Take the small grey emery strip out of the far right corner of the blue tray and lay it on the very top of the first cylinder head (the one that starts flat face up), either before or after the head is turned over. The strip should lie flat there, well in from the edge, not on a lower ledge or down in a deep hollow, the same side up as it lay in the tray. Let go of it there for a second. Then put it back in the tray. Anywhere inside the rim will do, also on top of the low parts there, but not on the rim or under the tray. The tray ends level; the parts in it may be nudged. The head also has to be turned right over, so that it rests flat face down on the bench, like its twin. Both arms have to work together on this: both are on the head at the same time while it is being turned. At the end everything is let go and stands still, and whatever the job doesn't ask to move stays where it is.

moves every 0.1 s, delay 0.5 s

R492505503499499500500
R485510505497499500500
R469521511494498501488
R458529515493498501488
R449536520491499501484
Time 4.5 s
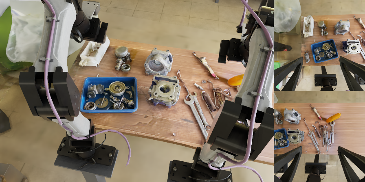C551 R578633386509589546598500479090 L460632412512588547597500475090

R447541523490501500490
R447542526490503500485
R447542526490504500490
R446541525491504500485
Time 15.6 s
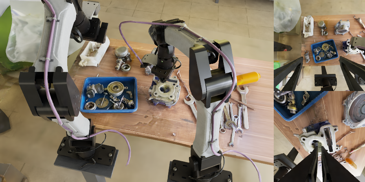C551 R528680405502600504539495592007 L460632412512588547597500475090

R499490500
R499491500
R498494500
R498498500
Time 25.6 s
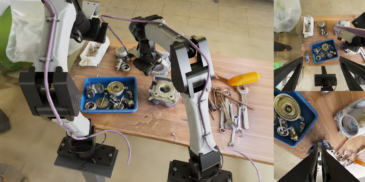C551 R507685420503600506580494560007 L460632412512588547597500475090

R486527504500516503500
R490522504501510503500
R493520501501506502500
R493515500501503502500
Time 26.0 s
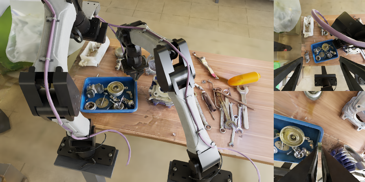C551 R497697421503600500598497518007 L460632412512588547597500475090

R494511500
R494505501
R494501500
R495499499
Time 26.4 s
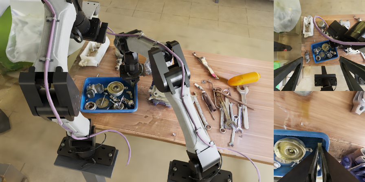C551 R495706422501600499600499505007 L460632412512588547597500475090

R495499498
R495499498
R495499498
R495499498
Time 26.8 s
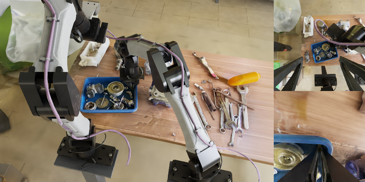C551 R495709422501600500600499505007 L460632412512588547597500475090

R496499498
R496499499
R498499500
hold
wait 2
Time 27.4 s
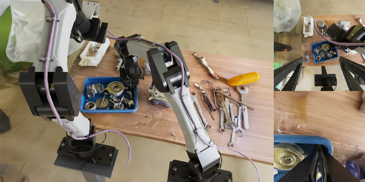C551 R494709422501600500600499504007 L460632412512588547597500475090

hold
hold
hold
hold
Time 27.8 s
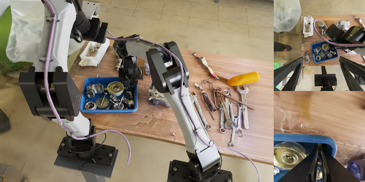C551 R493709422500600500600500504007 L460632412512588547597500475090

hold
R501499500500500500507
R501500500500500500507
R500500500500500500505
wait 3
R500497500
R500495500
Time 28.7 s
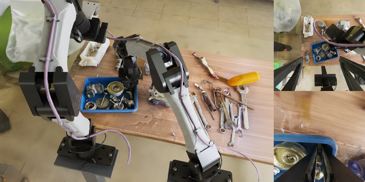C551 R493709422500600500600500504013 L460632412512588547597500475090

R500486500
R500477500
R502462499
R504451497499499501500
R513440492497496508505
R522431488496493514505
R540426482496489525509
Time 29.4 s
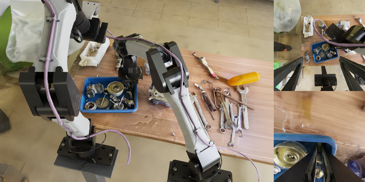C551 R493707422500600500600500504013 L460632412512588547597500475090

R551426478498486533507
R558438472500486538512
R556449472503487542509
R553465470507491544515
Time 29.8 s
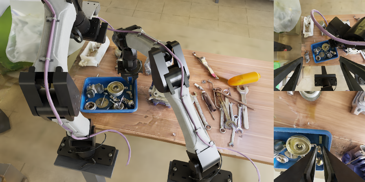C551 R494696421494600497600506506017 L460632412512588547597500475090

R552474470511495545511
R550484472516502545517
R548489477520508545512
R538500483521512544517
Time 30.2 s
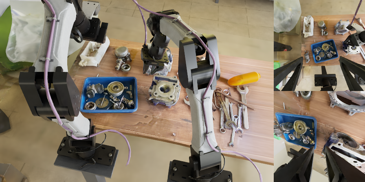C551 R517677415464593493593536509032 L460632412512588547597500475090

R529509489521514542511
R514518496518513538513
R505527499514512534508
R498522502512510527509
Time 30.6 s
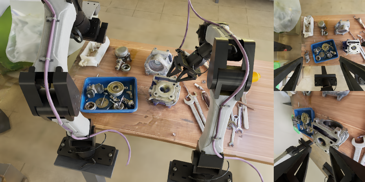C551 R539677404429571500571571502053 L460632412512588547597500475090

R497515504511510521505
R498502505511508513500
R500494504509506508500
R500491503507504505500
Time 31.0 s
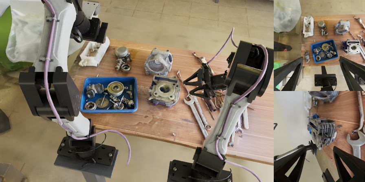C551 R549687400410539519540592499070 L460632412512588547597500475090

R500491502504503504500
R499493500502503503500
R499493500500503503500
R499494499500502503500
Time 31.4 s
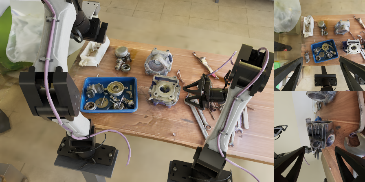C551 R548692400406524526526597504075 L460632412512588547597500475090

R500495499
R500496499
R500497499
hold
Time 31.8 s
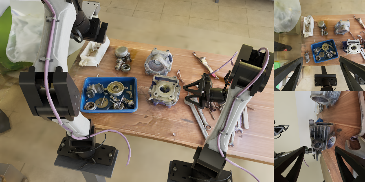C551 R548692401407522528524597507075 L460632412512588547597500475090

hold
hold
hold
R496501501
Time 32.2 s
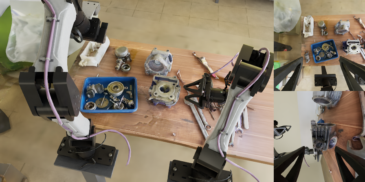C551 R548691401407520530523597507075 L460632412512588547597500475090

R493501502
R486502504
R482502507
R479502510
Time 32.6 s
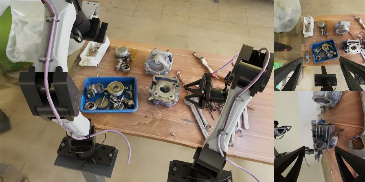C551 R548690400406519530522597506075 L460632412512588547597500475090

R480502512503500498500
R486503513503501498500
R489502513503501499500
R495501512503502499500
R498499510503501499500
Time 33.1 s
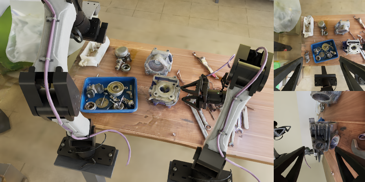C551 R543691400406520528522598504075 L460632412512588547597500475090

R499498508503501499489
R499497508504500499489
R499496507504500499493
R498496506504500499500
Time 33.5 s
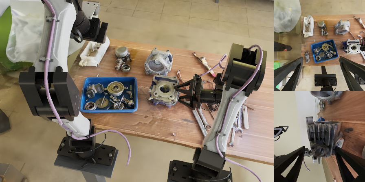C551 R539693401406521529523597504075 L460632412512588547597500475090

R498496505503500500500
R499498503
R500500501501500500460
R499500500501500500460
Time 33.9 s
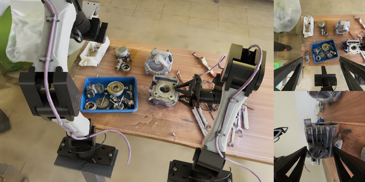C551 R539693402407521529523597503065 L460632412512588547597500475090

R499499501500500501460
R499499500501500501460
R500499500501500501460
R500499500
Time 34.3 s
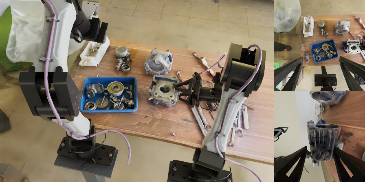C551 R539693403407522530525597506053 L460632412512588547597500475090

hold
hold
hold
R500494501 L502505499498501499500
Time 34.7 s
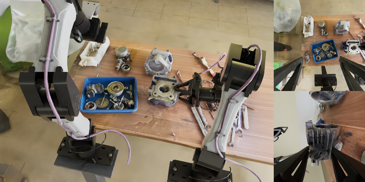C551 R539693403407521530524597506053 L460632412512588547597500475090

R500490501 L504509499496503497500
R500479501 L508520497492506494491
R500469501 L511530495487509491491
R500458501 L514538493484510488487
R499448502 L517539491483512486491
R495443502499503505490 L519537487483512484487
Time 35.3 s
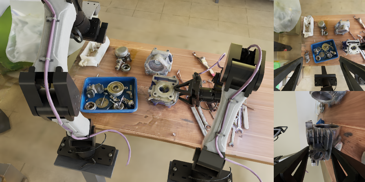C551 R539693403407521530525597507053 L460632412512588547597500475090

R491440503500504507490 L520534485483512482491
R483444500499507509490 L521531484484511480487
R477451495497508511490 L522529483484511478491
R473458493496510512490 L523525482485509476487
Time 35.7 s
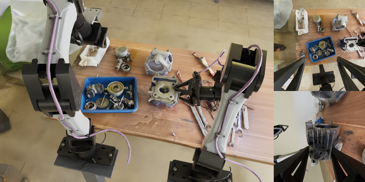C551 R539690401408530526533594506053 L464643412525592531594485468072

R473460497498510512490 L523522482486508475491
R476458501502511513490 L523517482486506474487
R478453504506510515490 L522514482487505473491
R480449504510509517490 L521510483488503473486
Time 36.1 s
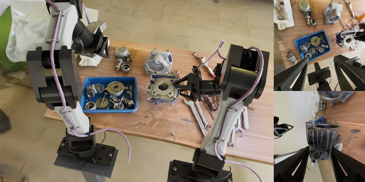C551 R534683398411536527537593501053 L468654409542590514586465464055

R481446503513507518490 L521508483488501472490
R482444502516504518490 L521504485489499471486
R483441501518502518490 L520501487489497471491
R486441504521500515490 L518498489489494471487
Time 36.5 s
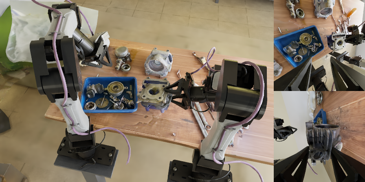C551 R526682390414538534534592484053 L472661406561579500575443466039

R489440506523499513490 L516495492490492471491
R493442511525498510490 L514493494490490471489
R496445513526497507490 L512492496491489471493
R498448514527496505490 L513491497492489474494
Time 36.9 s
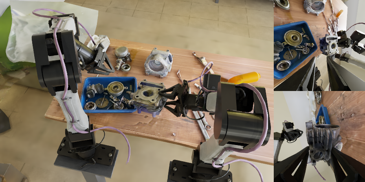C551 R521681385414532540523594474053 L476665403575565494561427471023

R498450513527496503490 L513490497493489477500
R498452512527495503490 L516489497494491483496
R498453512527495502490 L517490496495493487500
R498456511527495502490 L518492496496495491500
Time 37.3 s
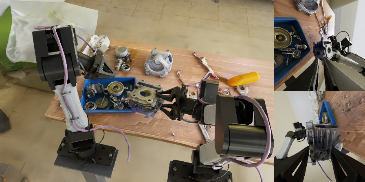C551 R519678383414526543513595470052 L479668402590543496542411483005

R498460510525495501490 L520492495497497493500
R498465510523495501490 L520490495498497495500
R499471510520497500490 L518491495498497495500
R501477511518499499490 L517492495497496495500
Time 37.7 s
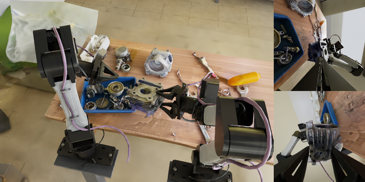C551 R519676384414524545512595472052 L482668401595532501532406488000

R502484510515501498490 L515493496497497495500
R502489509511502498490 L515493496497497496500
R502493508508502498490 L514493496497497496500
R502496507506503498490 L513493495497498496500
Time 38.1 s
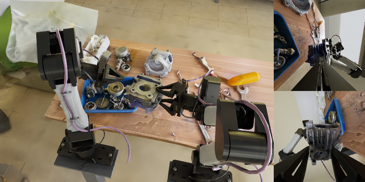C551 R517670384410516542510598483052 L488668399595530501530405488000

R502498506504503498490 L512493496497498495500
R502499505503503498490 L510494495496499495500
R501500504 L509495493495500495500
R500500503 L508494491495501495500
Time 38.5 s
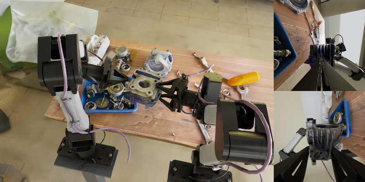C551 R517667385410513542510599491052 L491668398595530502530405488000

R500500502 L507494490495501495500
L507494489495501495500
L507495489495501495500
L506495489495501495500
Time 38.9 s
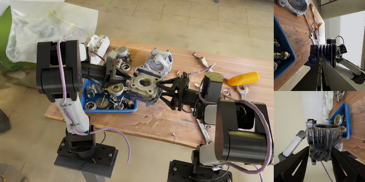C551 R518666386411513544511599492052 L492667399595530505531406488000

L506495489494502495500
L506495489494502495500
L506495489494502495500
L506495489494502495500
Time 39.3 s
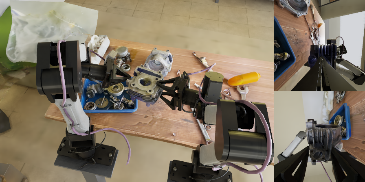C551 R518666386411513544511599493052 L493667400595530506531406487000

L506495489494502495500
L506495489494502495500
R500500501505500497490 L506495489494502495500
R500500501511499495490 L506495488494502495500
R500500501522497490490 L506495487494502495500
R499500501530496486490 L505495486493502495500
R499500501541494481490 L505496485493502496500
R499500500549493477490 L504497484493501496500
